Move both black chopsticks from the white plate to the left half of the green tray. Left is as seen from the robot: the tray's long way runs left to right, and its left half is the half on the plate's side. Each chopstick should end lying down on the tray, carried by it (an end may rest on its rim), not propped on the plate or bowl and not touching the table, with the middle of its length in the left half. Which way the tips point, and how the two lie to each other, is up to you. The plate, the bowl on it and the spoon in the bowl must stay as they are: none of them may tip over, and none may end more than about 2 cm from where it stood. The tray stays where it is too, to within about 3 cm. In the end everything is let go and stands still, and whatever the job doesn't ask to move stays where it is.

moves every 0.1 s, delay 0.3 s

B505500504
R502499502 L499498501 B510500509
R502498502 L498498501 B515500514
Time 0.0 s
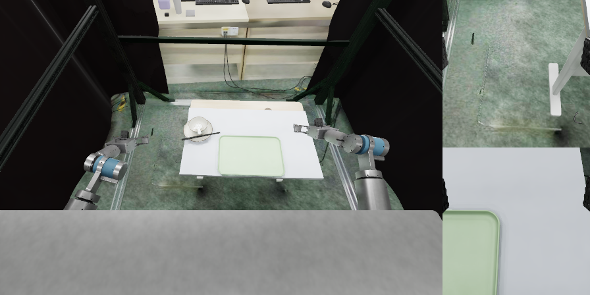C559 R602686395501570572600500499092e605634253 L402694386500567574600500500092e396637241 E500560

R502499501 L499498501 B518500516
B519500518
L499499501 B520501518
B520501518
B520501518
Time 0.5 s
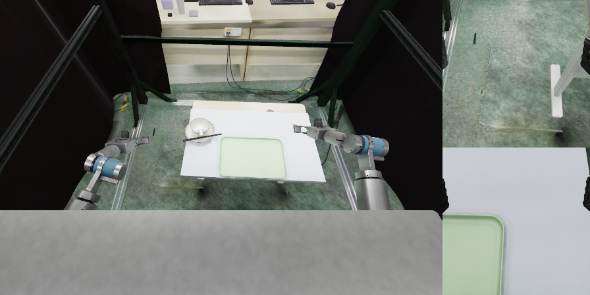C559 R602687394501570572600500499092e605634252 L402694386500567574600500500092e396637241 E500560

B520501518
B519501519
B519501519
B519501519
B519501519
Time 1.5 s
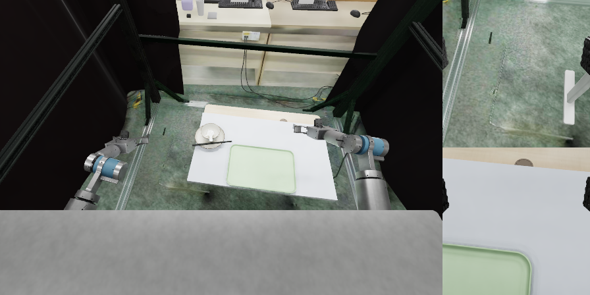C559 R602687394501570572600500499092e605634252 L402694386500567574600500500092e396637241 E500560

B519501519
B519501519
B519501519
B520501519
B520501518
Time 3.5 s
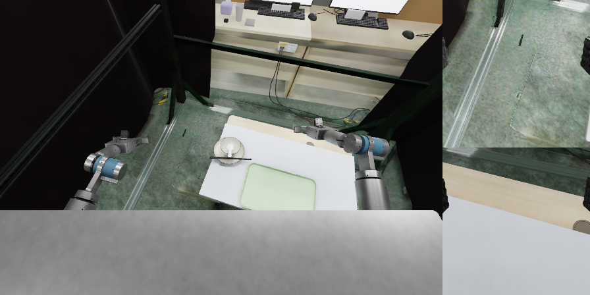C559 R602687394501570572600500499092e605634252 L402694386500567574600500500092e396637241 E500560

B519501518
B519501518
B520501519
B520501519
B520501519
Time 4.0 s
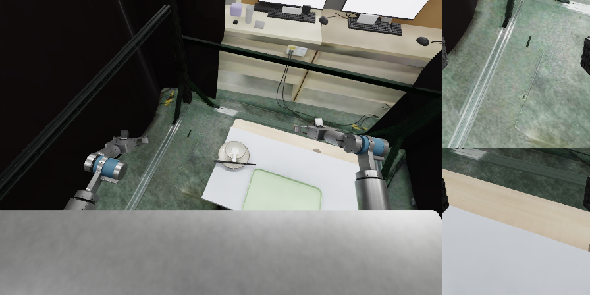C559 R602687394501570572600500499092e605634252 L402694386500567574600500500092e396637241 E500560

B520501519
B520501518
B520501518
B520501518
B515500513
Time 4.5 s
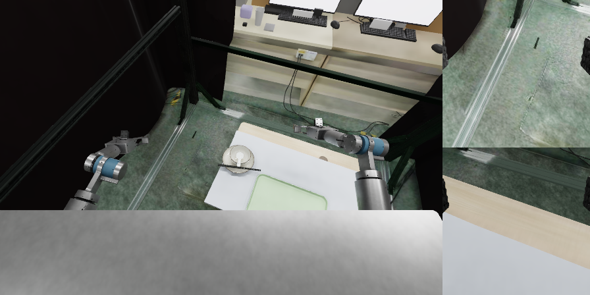C559 R602687394501570572600500499092e605634252 L402694386500567574600500500092e396637241 E500560

B510500509
hold
hold
hold
hold
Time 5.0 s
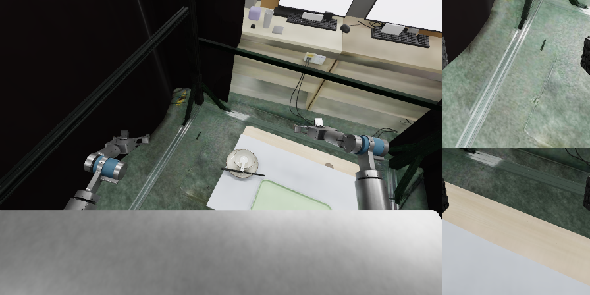C559 R602687394501570572600500499092e605634252 L402694386500567574600500500092e396637241 E500560

hold
R495501500500498500500e500500501
R482504500499494499500e502499503
R467508499497488498500e504498507
R453513496496482498500e506497509
R443517491496479497500e508497510
R438520484495475496500e510496512
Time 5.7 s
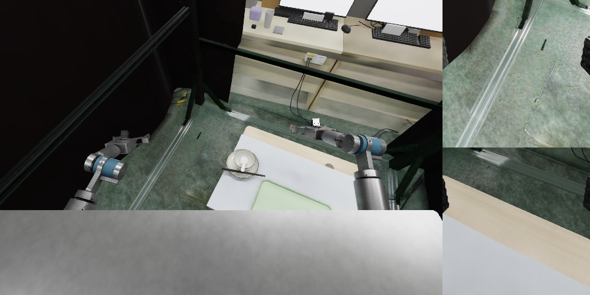C559 R597688394497571571600499506092e605634253 L402694386500567574600500500092e396637241 E500560

R439524477495472496500e512495514
R443527471495471497500e513494514
R450529465494471496500e513493516
R460529462494472496500e514492517
R471529460495472496500e515491516
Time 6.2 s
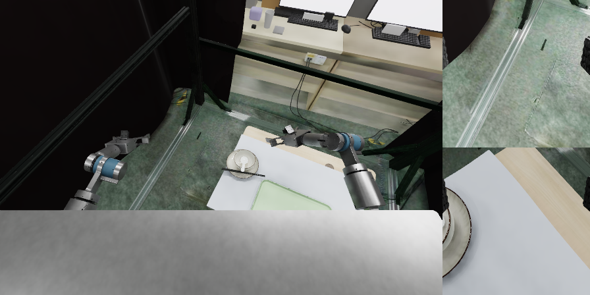C559 R568698388474577559589495546092e609633259 L402694386500567574600500500092e396637241 E500560

R481528459495474497500e515491514
R492524463496477498500e515490514
R499521467496480498500e514490512
R506518471497483498500e512491511
R510514477498486499500e512492509
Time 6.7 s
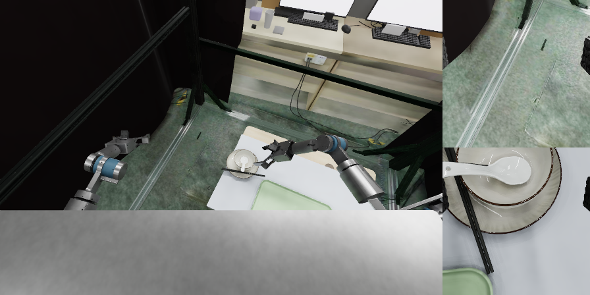C559 R547715364454584528547496588092e618628267 L402694386500567574600500500092e396637241 E500560

R511510483498490500500e509493508
R509506489499493500500e506494506
R505504494499496499500e503497504
R502501498e500498503
hold
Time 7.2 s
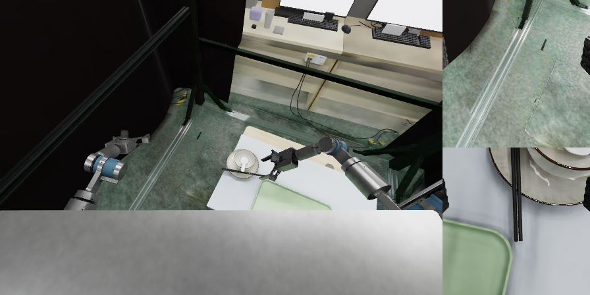C559 R551724351451586511521500598092e624624272 L402694386500567574600500500092e396637241 E500560

hold
hold
hold
R502506500500500501460
R504511501500500501460
R504512502500500500460
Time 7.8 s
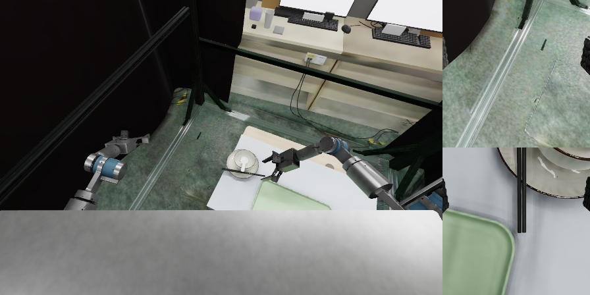C559 R553724350451587509518500598092e625623273 L402694386500567574600500500092e396637241 E500560

R505513501500500500467
R503508500500500500484
R502508500500500500494
R501512501
R501513501
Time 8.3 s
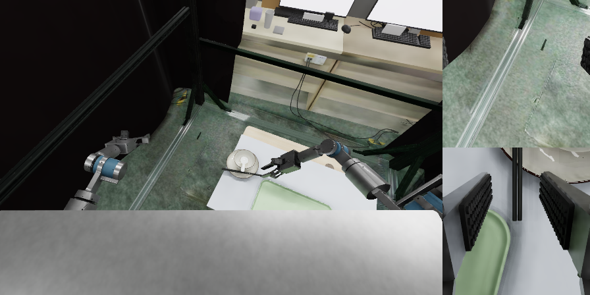C559 R556730351451587509518500598036e623624274 L402694386500567574600500500092e396637241 E500560

R501513501
R501508501
R498508500
R497512501
R497510501
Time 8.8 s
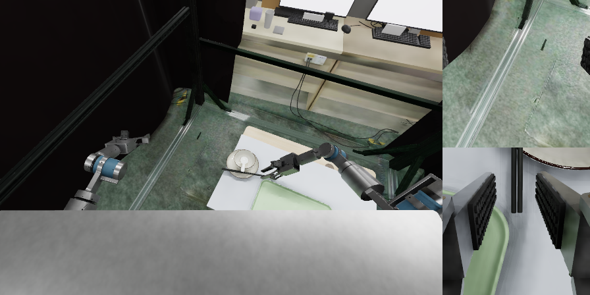C559 R557736351451587509518500598030e619625275 L402694386500567574600500500092e396637241 E500560

R499504500500500500470
R499500500500500500470
R500500500500500500482
R501500500500500500493
R500499500500500500493
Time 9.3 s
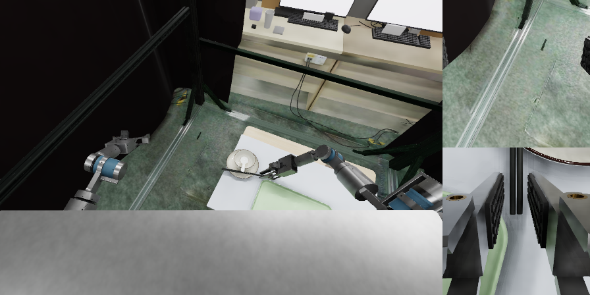C559 R556740351451587509518500598013e615625276 L402694386500567574600500500092e396637241 E500560

R500500500500500500493
R501491491
R503481482
R510473475
R524471470
R526471471
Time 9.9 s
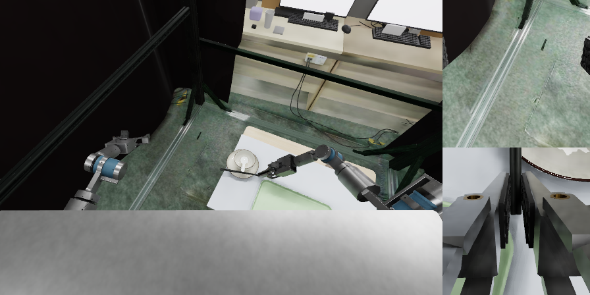C559 R554737349450586509518500598008e619625273 L402694386500567574600500500092e396637241 E500560

R527474474
R526478478
R523480481
R513489489
R504498497
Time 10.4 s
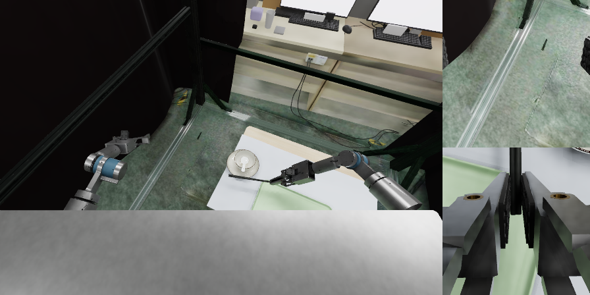C559 R564724335450586509517500598008e638622259 L402694386500567574600500500092e396637241 E500560

hold
hold
hold
hold
R505505494e502500495
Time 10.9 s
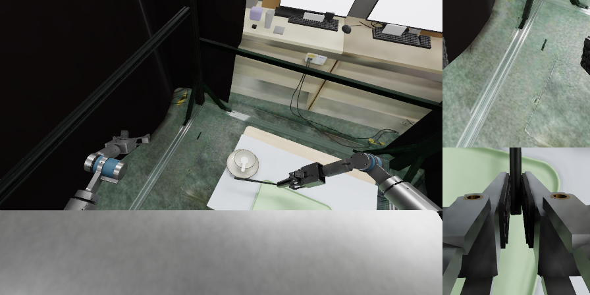C559 R571719330451587509518500598008e645618252 L402694386500567574600500500092e396637241 E500560

R520517477499500502493e507499480
R539530457e513496464
R554537445e516492456
R561537440e516489455
R557529447499502498493e513488462
R538517467500502498493e509490476
R516507485e504495490
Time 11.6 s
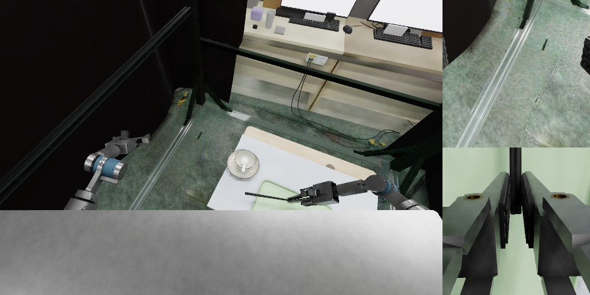C559 R584730314449585508516501599008e649617240 L402694386500567574600500500092e396637241 E500560

R503501497
hold
hold
hold
R501506500500500498493
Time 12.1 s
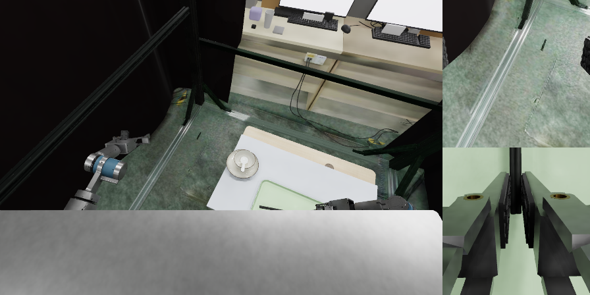C559 R602738299451587508518501598008e653613230 L402694386500567574600500500092e396637241 E500560

R501512500499500497493
R500510501
R499509501500499498493
R500510500500499497493
R500506500500500498523
R500501500500500500523
R500500500500500500519
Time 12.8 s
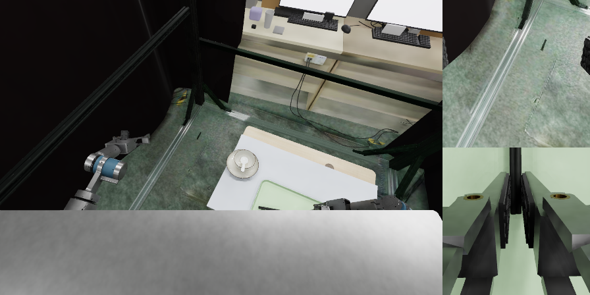C559 R601742300454588508518500598008e651615231 L402694386500567574600500500092e396637241 E500560

hold
hold
hold
hold
R504491499500500500516
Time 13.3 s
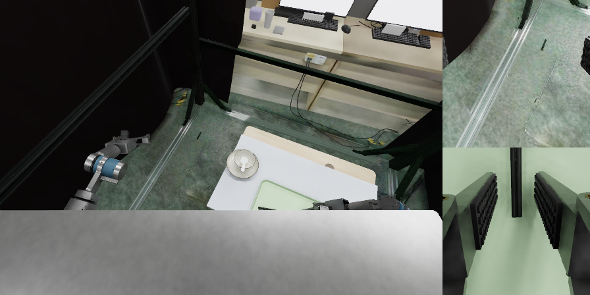C559 R602744300455589508518500598028e651616232 L402694386500567574600500500092e396637241 E500560

R508481498500500500516
R512474497500500500533
R515469497500500500525
R515469497500500500535
R513471498500500500523
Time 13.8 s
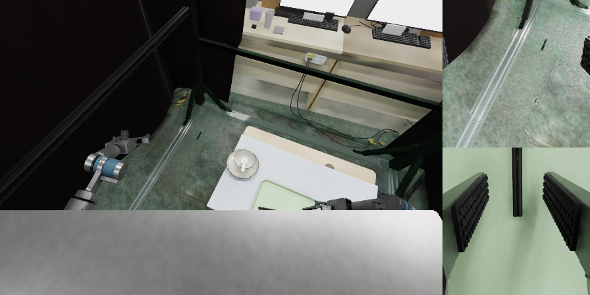C559 R603738299455589508518500598046e654612230 L402694386500567574600500500092e396637241 E500560

R513475498499500500522
R511478498500500500511
R506488499500500499507
R502498499
hold
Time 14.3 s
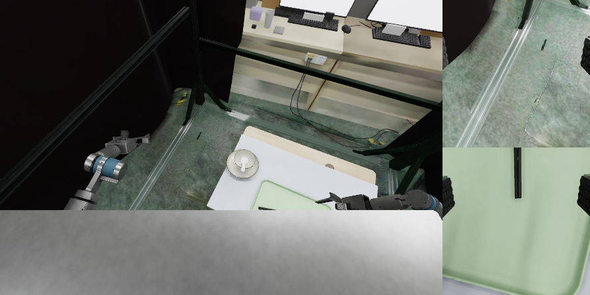C559 R609725298454589507518501598086e661603226 L402694386500567574600500500092e396637241 E500560

hold
hold
hold
hold
hold
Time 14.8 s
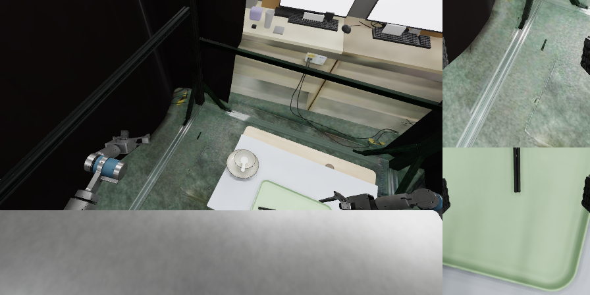C559 R611721298455589508518501598091e663600225 L402694386500567574600500500092e396637241 E500560

hold
hold
hold
hold
hold
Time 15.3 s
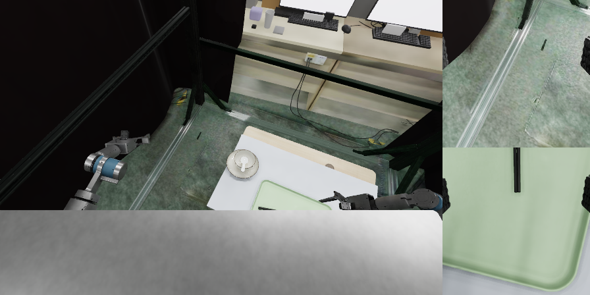C559 R611721298455589508518501598091e663600225 L402694386500567574600500500092e396637241 E500560

hold
hold
hold
hold
hold
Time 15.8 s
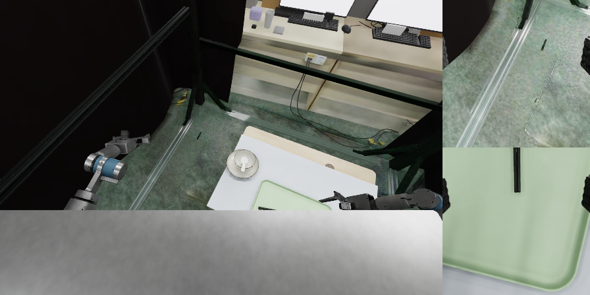C559 R611721298455589508518501598091e663600225 L402694386500567574600500500092e396637241 E500560

done
